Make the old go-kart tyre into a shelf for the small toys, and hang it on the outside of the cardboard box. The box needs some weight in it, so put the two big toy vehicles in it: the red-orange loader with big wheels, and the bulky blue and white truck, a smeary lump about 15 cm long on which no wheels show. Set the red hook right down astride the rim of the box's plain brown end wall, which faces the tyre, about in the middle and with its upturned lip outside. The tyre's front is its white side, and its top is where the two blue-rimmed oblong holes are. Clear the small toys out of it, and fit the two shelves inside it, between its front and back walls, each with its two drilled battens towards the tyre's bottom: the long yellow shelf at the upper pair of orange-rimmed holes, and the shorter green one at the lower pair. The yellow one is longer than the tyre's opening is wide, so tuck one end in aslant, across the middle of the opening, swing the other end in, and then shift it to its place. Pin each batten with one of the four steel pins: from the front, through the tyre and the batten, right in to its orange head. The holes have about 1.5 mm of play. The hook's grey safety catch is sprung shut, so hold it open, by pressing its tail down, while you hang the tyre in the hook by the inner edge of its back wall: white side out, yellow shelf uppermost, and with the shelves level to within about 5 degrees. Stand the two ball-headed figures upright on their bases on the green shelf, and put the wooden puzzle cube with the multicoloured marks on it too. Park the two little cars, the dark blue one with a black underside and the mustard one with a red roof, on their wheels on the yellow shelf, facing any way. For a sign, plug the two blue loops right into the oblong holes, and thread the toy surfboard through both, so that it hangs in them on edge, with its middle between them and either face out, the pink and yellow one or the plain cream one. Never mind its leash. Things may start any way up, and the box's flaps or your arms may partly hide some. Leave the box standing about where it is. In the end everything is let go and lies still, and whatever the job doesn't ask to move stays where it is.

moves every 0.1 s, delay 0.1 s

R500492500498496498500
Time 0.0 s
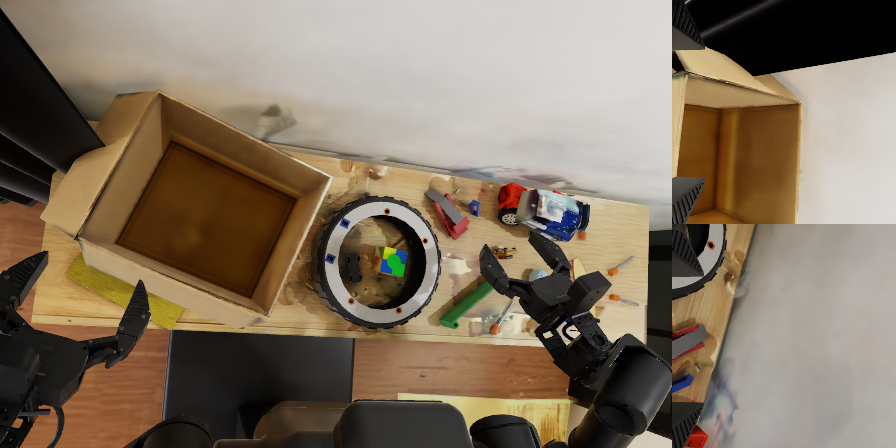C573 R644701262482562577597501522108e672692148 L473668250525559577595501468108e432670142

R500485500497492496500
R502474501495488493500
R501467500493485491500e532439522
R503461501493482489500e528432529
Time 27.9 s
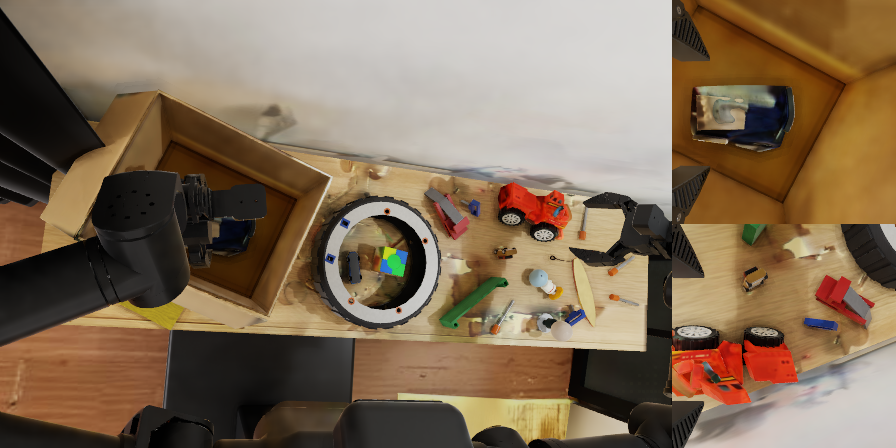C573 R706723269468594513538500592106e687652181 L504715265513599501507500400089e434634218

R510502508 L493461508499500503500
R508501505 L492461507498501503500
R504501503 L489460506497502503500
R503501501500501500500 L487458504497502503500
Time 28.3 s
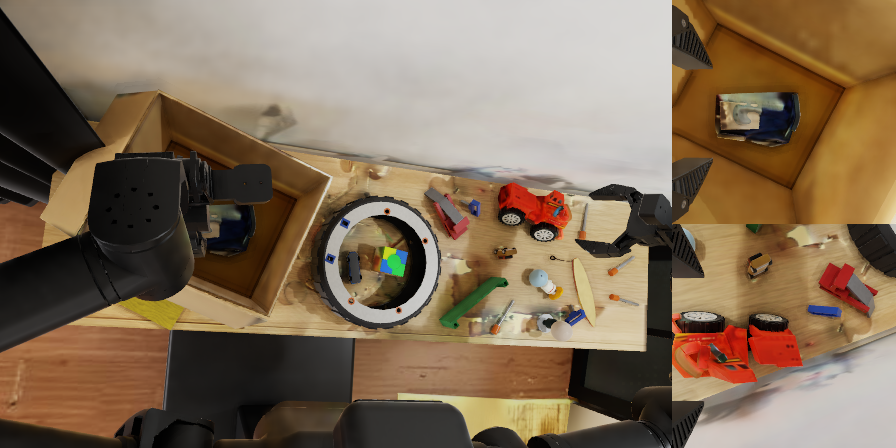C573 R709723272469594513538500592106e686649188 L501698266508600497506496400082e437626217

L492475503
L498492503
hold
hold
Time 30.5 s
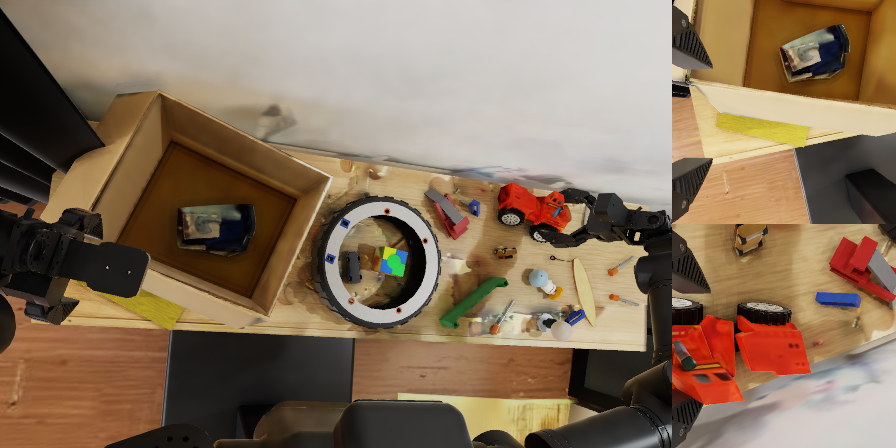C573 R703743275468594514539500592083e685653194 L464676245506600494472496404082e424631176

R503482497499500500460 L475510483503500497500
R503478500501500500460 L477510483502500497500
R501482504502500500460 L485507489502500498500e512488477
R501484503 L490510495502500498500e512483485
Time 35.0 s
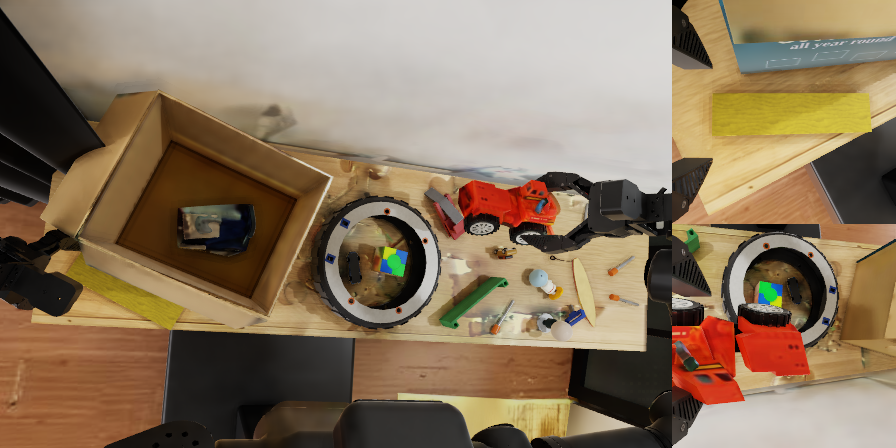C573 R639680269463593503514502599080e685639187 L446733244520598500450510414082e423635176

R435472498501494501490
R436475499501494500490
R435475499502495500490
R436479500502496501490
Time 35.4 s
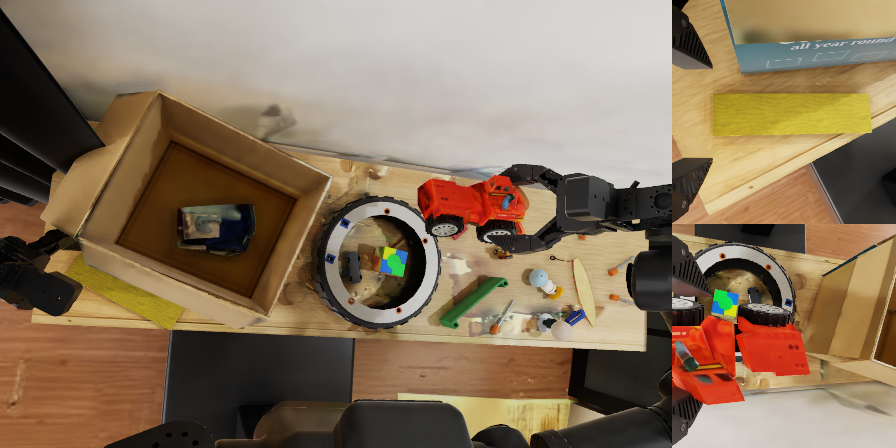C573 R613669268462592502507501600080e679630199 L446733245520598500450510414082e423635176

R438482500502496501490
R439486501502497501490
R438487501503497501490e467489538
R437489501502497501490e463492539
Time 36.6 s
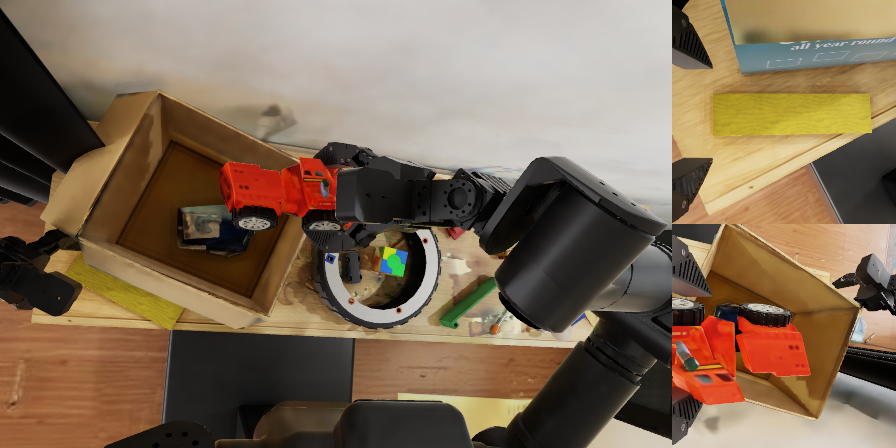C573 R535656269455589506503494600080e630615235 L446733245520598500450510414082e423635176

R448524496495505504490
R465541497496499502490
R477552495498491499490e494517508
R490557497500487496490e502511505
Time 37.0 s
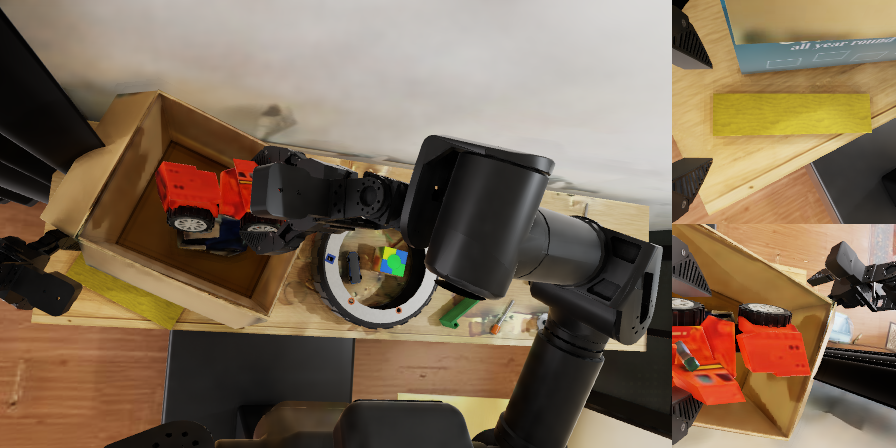C573 R518665268452588504506498600080e616621240 L446733245520598500450510414082e423635176

R498557500502485494490
R502553501502484495490
R503552498502484494490
R504550500502486495490
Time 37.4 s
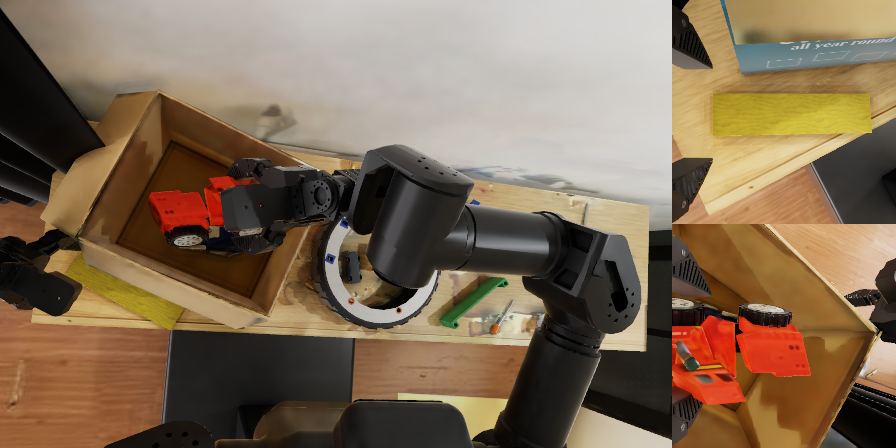C573 R514686267457590496484496599080e617626242 L446733245520598500450510414082e423635176

R503549498501487495490
R500549497500492497490
R496548497500496498490
R494546496
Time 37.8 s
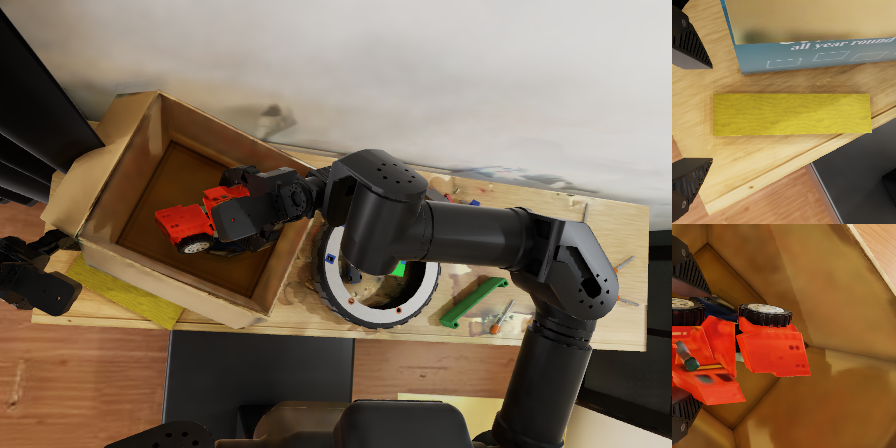C573 R515707267463593492466495594080e616634244 L446733245520598500450510414082e423635176

R492545496e492535506
R494535497e495531504
R494525495
R495514499
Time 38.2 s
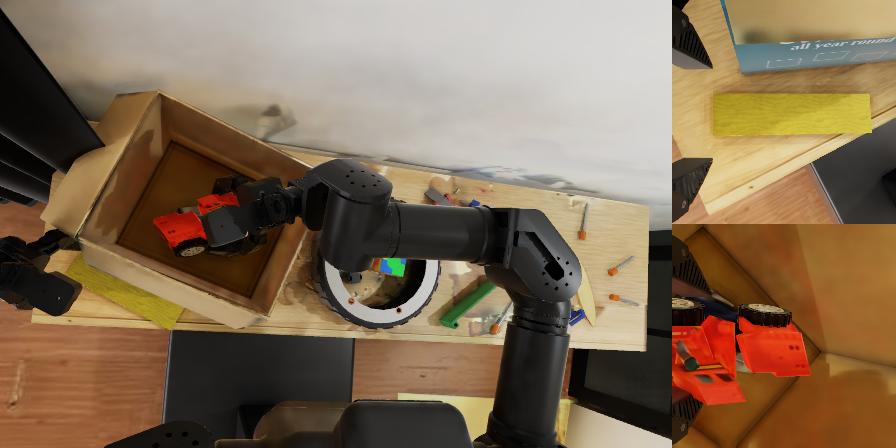C573 R512722266464593491465496594080e613644246 L446733245520598500450510414082e423635176

R498511500
R498508500
R499506500
R499503500
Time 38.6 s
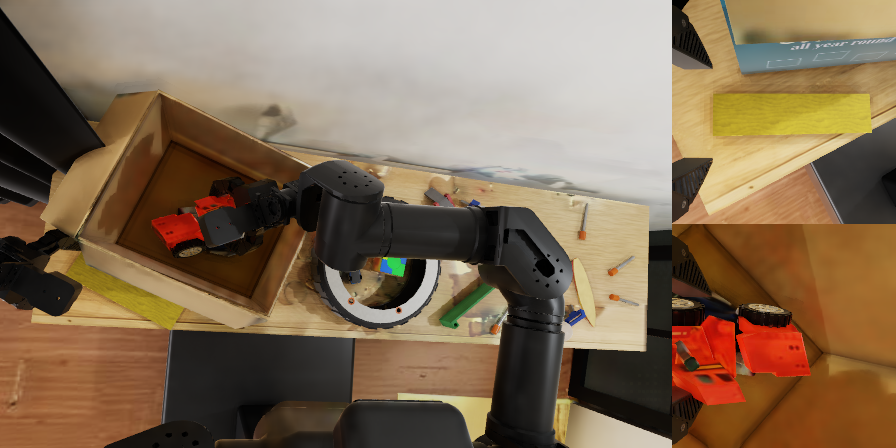C573 R512726266464593491465496594080e612647246 L446733245520598500450510414082e423635176

R499502500
R499502500
hold
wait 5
R500500501500500500518
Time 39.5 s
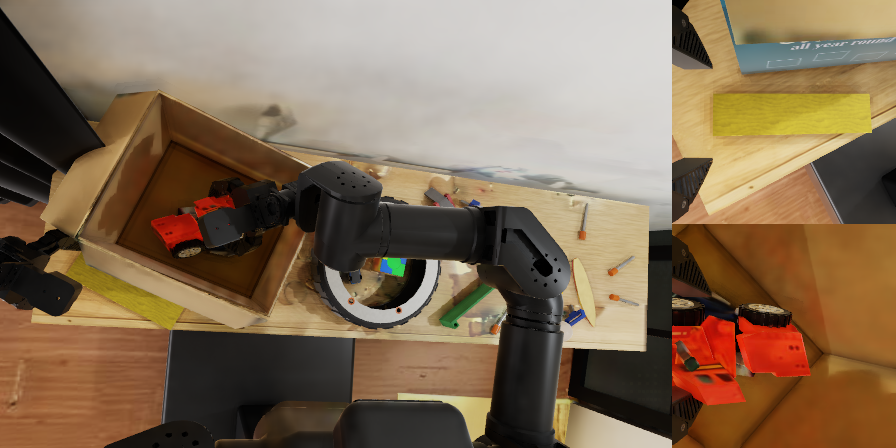C573 R511727266464593491465496594080e612647246 L446733245520598500450510414082e423635176

R500500500500500500518
R500500500500500500515
R500500500500500500507
hold
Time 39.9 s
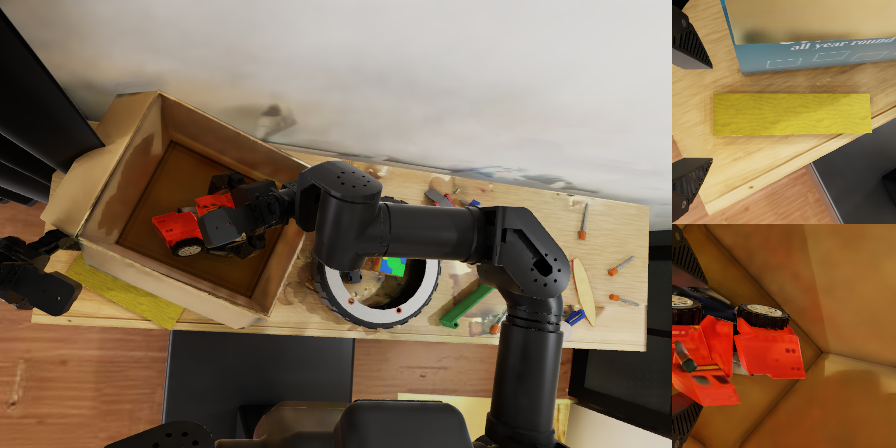C573 R511727266464593491465496594096e612647246 L446733245520598500450510414082e423635176

hold
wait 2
R502491500
R504482500
R507467501
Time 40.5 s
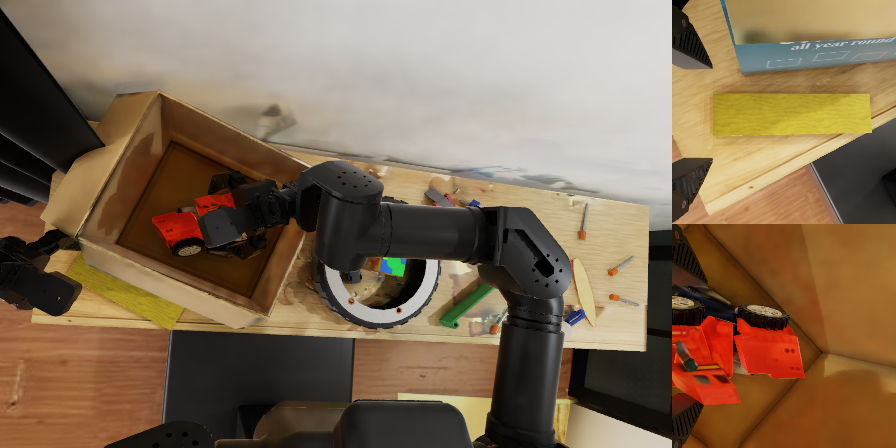C573 R512725266464593491465496594097e613645246 L446733245520598500450510414082e423635176

R509457502
R509449504
R509447504
R505468503e505488497
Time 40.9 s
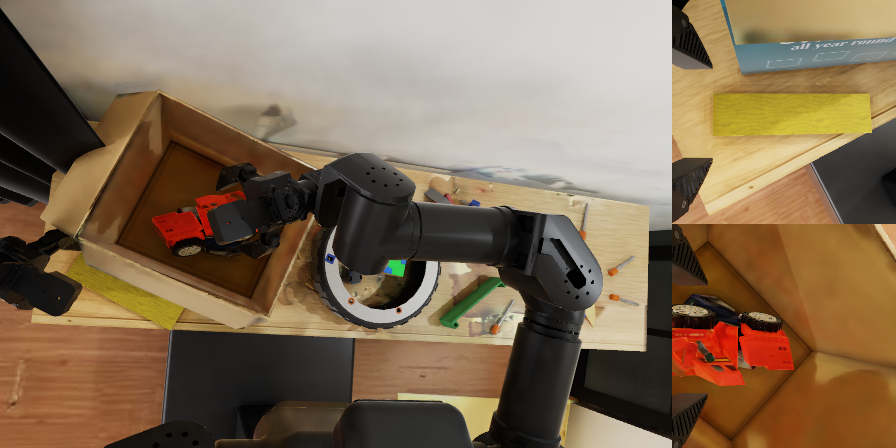C573 R515708267464593490465496594097e615637245 L446733245520598500450510414082e423635176

R502489502e502500500
R501501498
hold
hold
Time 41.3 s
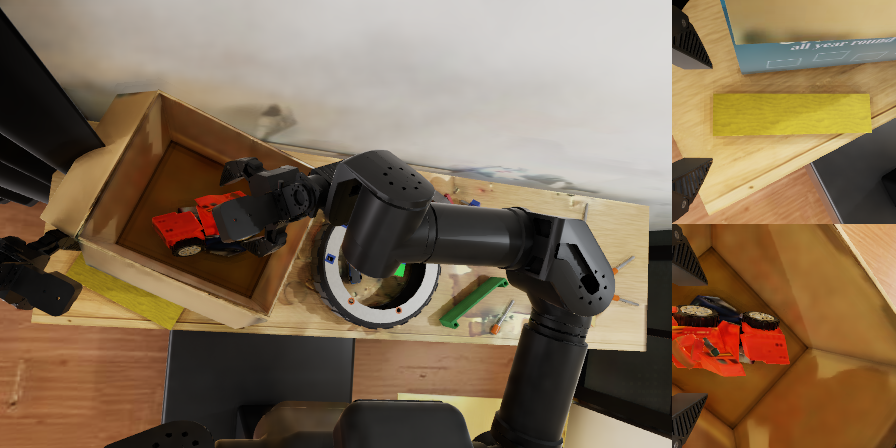C573 R516702267464593491465495594097e617634245 L446733245520598500450510414082e423635176

hold
R503484499499501502471
R504467499499501504471
R504456501500501505476
R505456500500500505491
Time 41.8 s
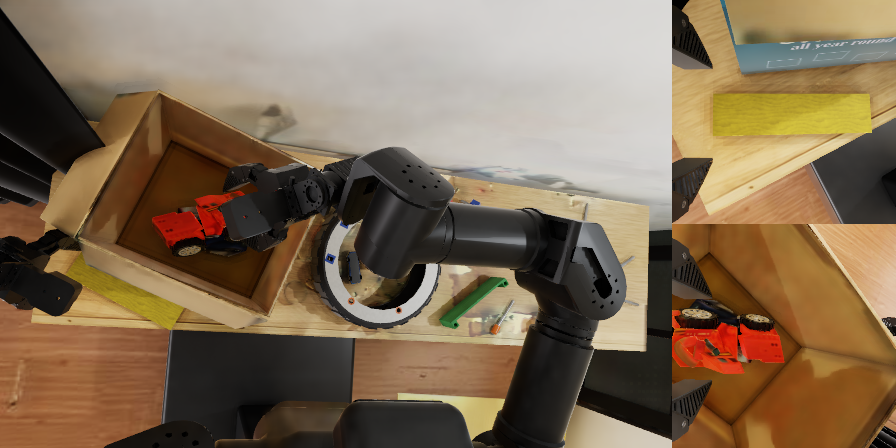C573 R517694267461591490466495594073e619632244 L446733245520598500450510414082e423635176

R508453500500500506500
R510449499500501506500
R514443498500501507500
R518439497500500507500
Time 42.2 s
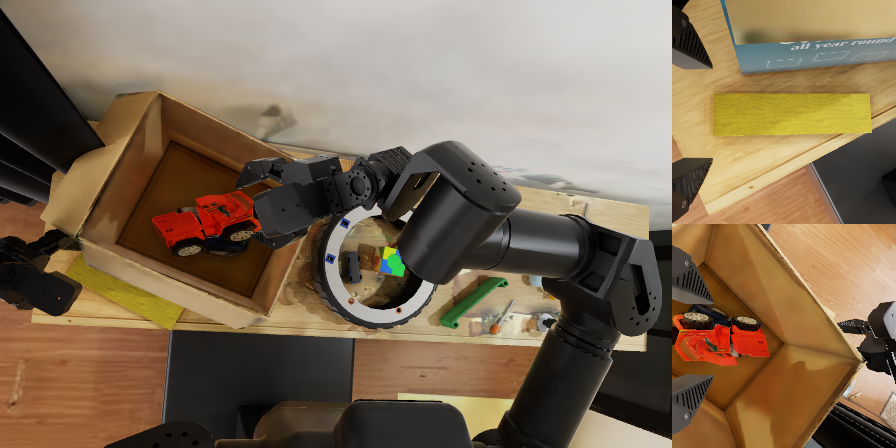C573 R521675267454588490467494594068e626625240 L446733245520598500450510414082e423635176

R527440496500500507500
R534443494501500507500e533491485
R547458492502498505500e543500483
R555471488503497504500
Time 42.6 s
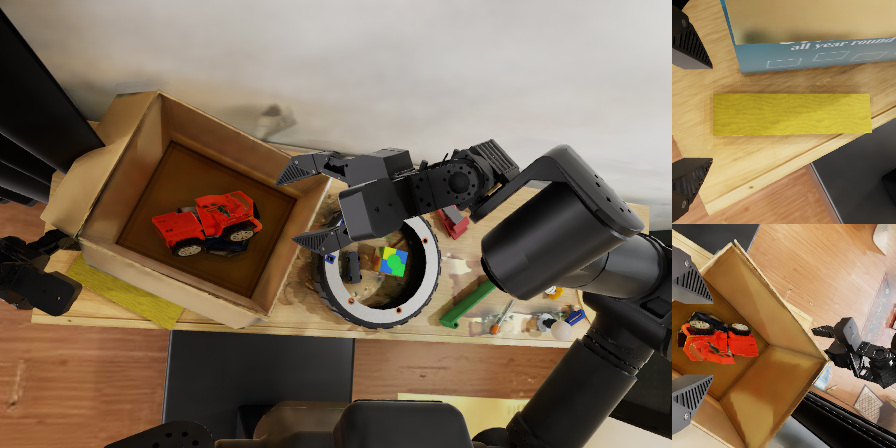C573 R533652264446583489467491594068e639620234 L446733245520598500450510414082e423635176

R562487487504496501500
R564496486505494498500
R565501485506491495500
R566501485507490494500
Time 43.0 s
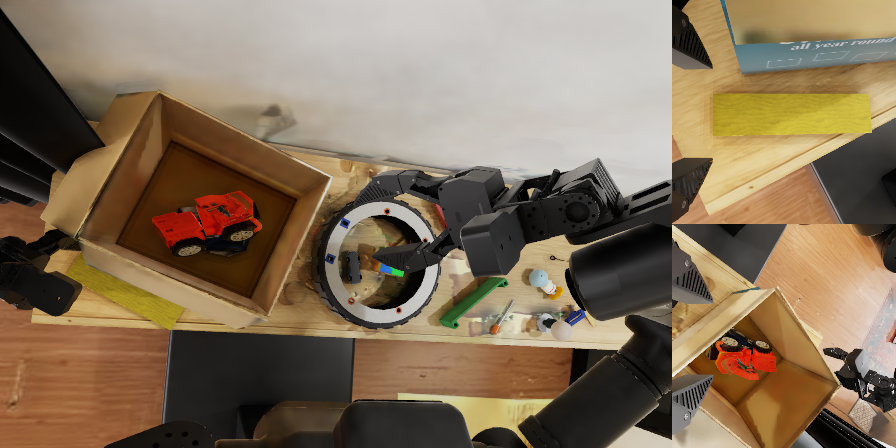C573 R558647258447584489459486590068e659623224 L446733245520598500450510414082e423635176

R566501485508488491500
R565502484510486489500
R557516486511483488500
R552530488511482487500
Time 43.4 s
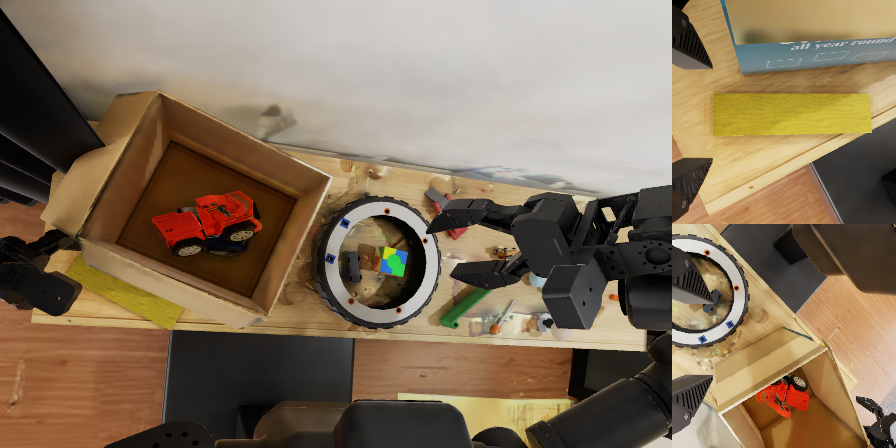C573 R582647252460591491442482579068e671627212 L446733245520598500450510414082e423635176

R538546490509483487500
R526554492508486489500
R517558493506487490500
R513557494505488491500
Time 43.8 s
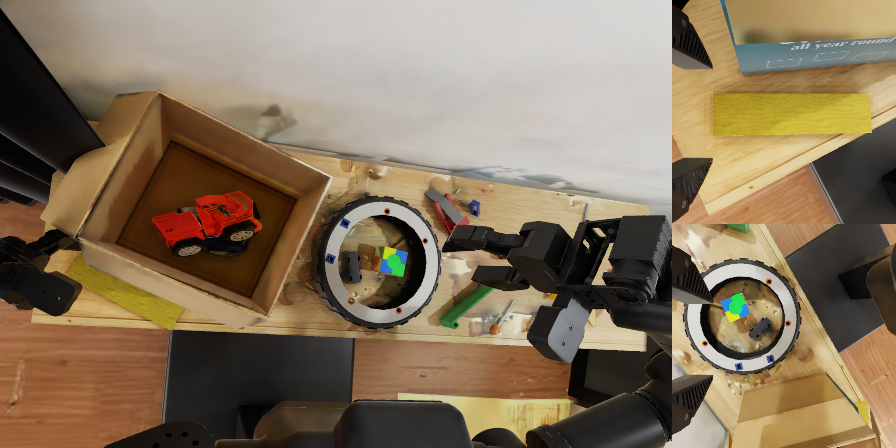C573 R600666249480598500420484558068e680636202 L446733245520598500450510414082e423635176

R510558495505489492500
R508558495505490493500
R506557494504490493500
R504557494503490493500
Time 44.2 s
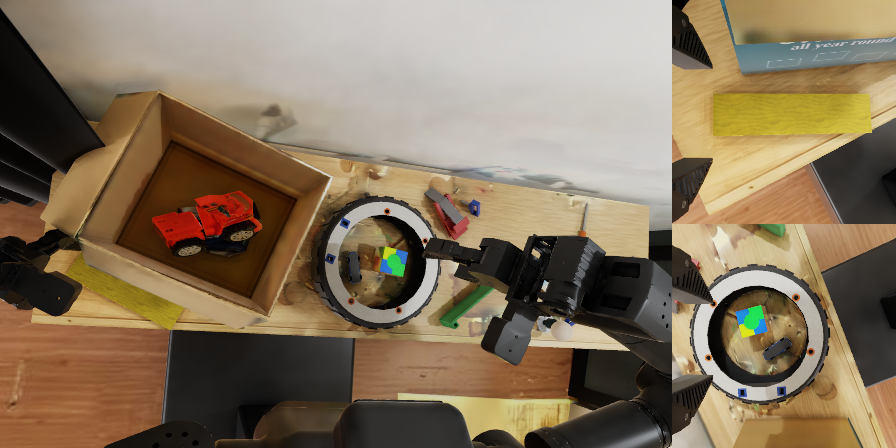C573 R604688249491599508410489543068e682643199 L446733245520598500450510414082e423635176

R503559495503490493500
R503561494503490493500
R501555493502492494500
R500549493501493495500
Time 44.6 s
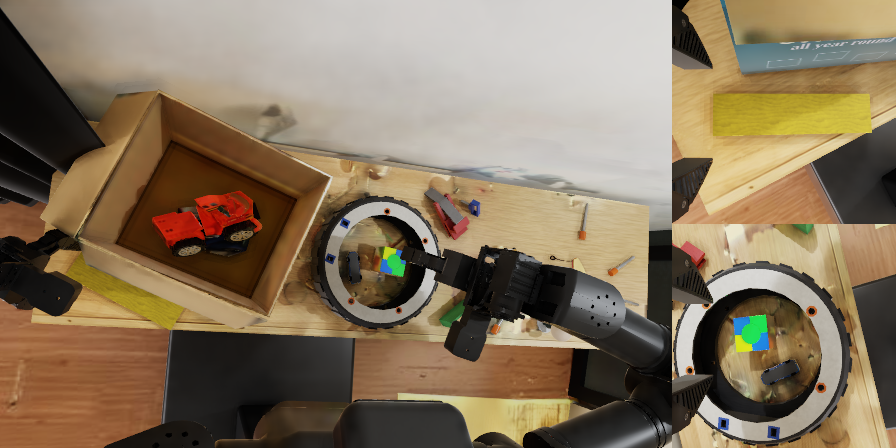C573 R605709249499599514405495531068e683648198 L446733245520598500450510414082e423635176

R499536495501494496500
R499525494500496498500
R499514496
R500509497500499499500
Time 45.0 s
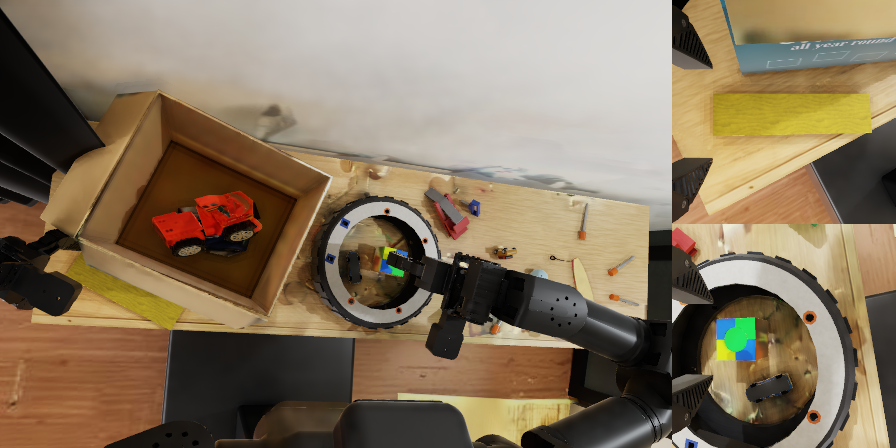C573 R605724248503598517403499524068e682652200 L446733245520598500450510414082e423635176

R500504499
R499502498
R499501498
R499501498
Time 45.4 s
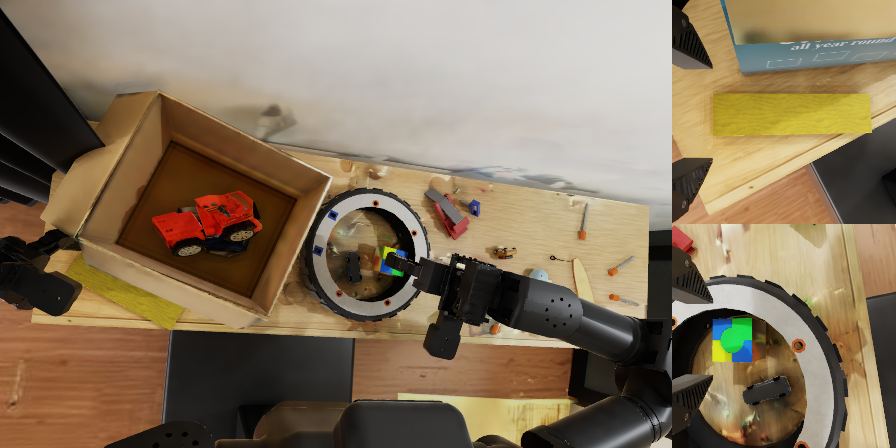C573 R605726248504598518403500523068e682653200 L446733245520598500450510414082e423635176

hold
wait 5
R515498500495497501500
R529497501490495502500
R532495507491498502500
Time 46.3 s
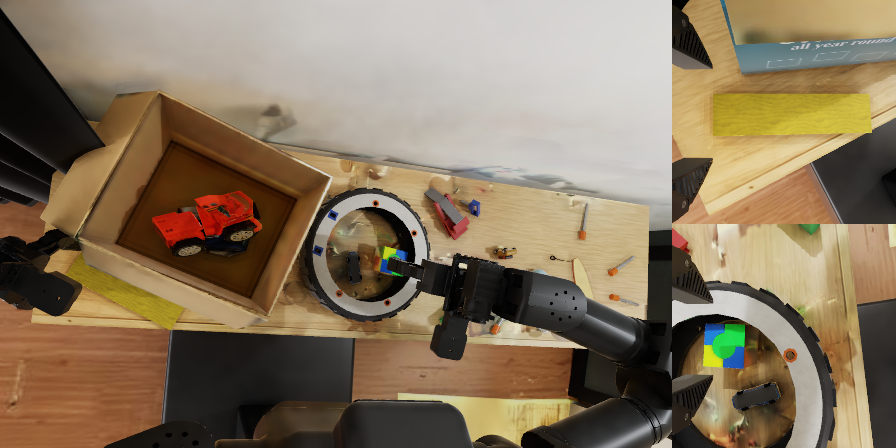C573 R609726246503599512402501518068e683653199 L446733245520598500450510414082e423635176

R526496506493498502500
R518497504495498501500
R513497504496499501500
R507498502
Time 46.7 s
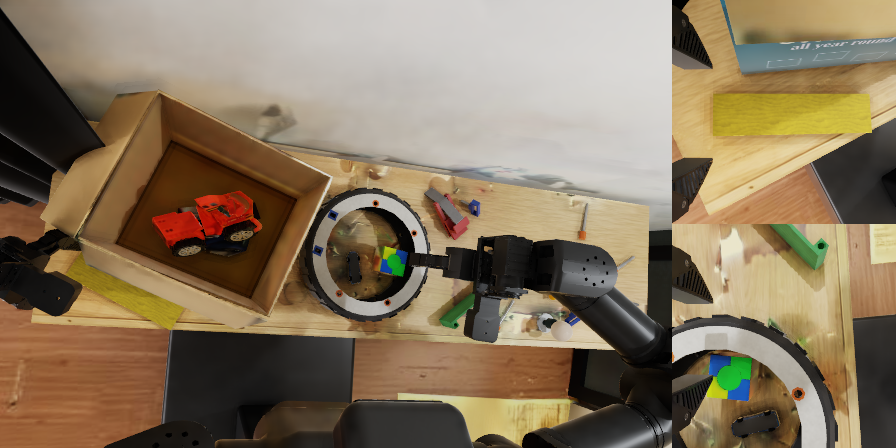C573 R617725247501600502401501515068e684652196 L446733245520598500450510414082e423635176

R504499502
R502499500
hold
hold
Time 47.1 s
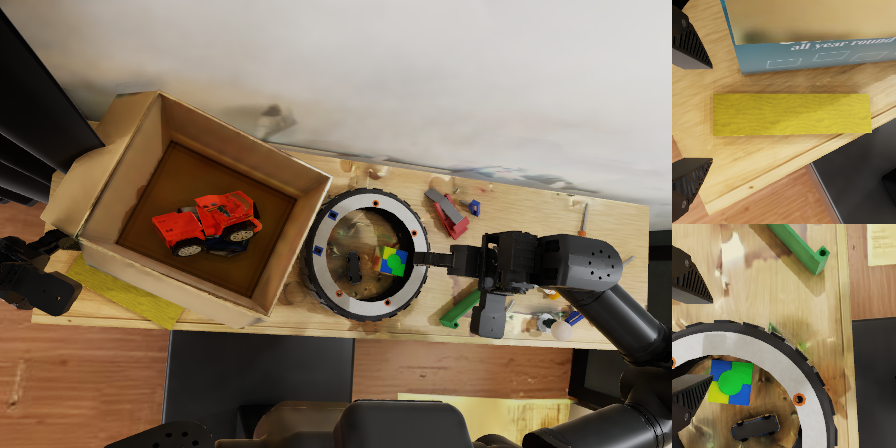C573 R619725247500600500401500514068e684652196 L446733245520598500450510414082e423635176

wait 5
R500513501
R500526501
R499529498
R499526498
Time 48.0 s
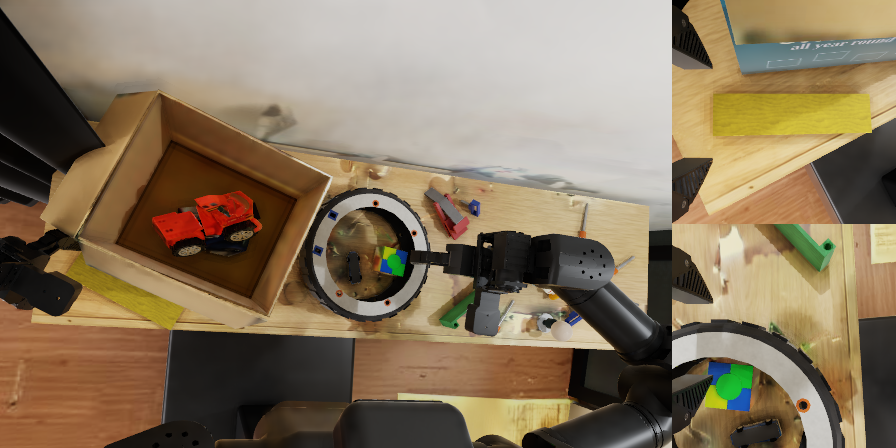C573 R620729248500600501401500514068e684653196 L446733245520598500450510414082e423635176

R499522499
R500520498
R500511499499500500460
R499504499499500500460
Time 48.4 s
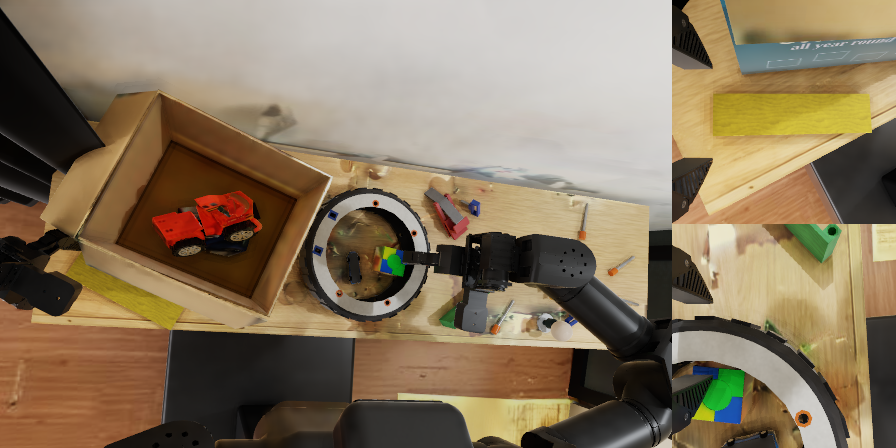C573 R620738248500600501401500514068e683655197 L446733245520598500450510414082e423635176

R499501500500500500460
R499500499500500500460
R499500499500500500460
R499501500500500500460
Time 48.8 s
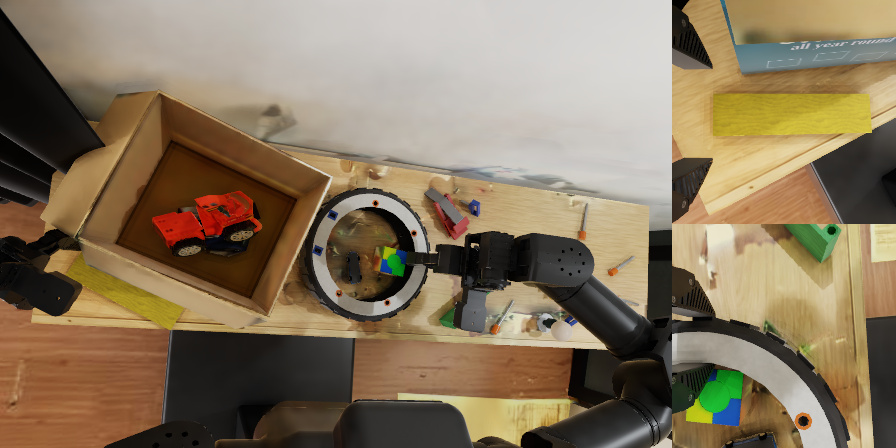C573 R620739248500600500401500515043e683655197 L446733245520598500450510414082e423635176

R506500496
R511500493
R512500492
R507500496
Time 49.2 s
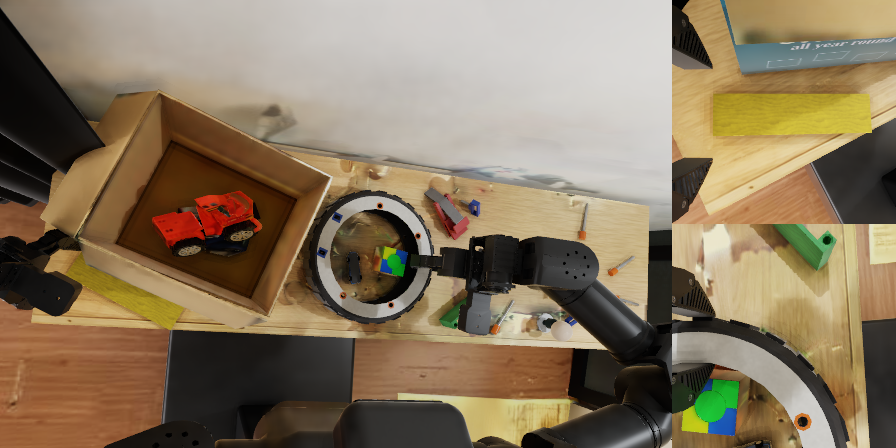C573 R623739246500600500401500515043e684655195 L446733245520598500450510414082e423635176

R505500497
R506500496
R506500496
R505500497
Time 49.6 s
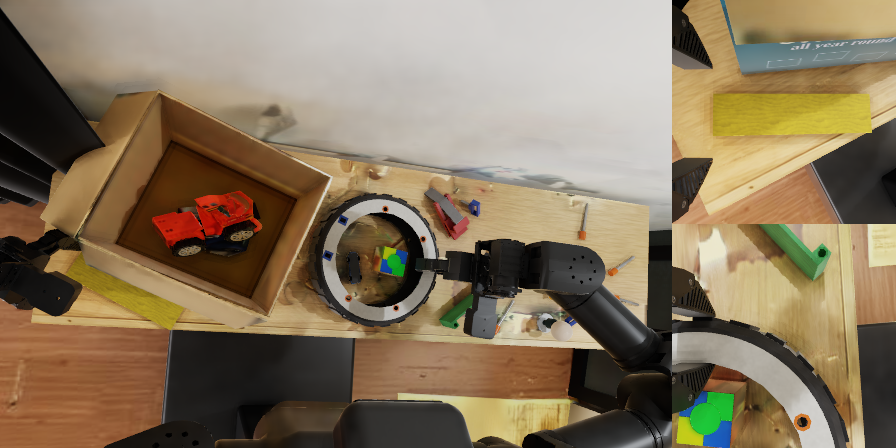C573 R625739245500600500401500515043e685655192 L446733245520598500450510414082e423635176

R504500498
R504500498
R504500498
R504500498
